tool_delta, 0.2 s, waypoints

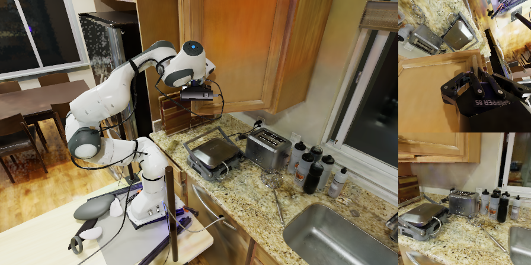R -9 450 1003, 3 80 60, -100 0 5, 15. Camera 1060, 0 55 84, 100 0 0

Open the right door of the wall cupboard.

R528485481493505493485
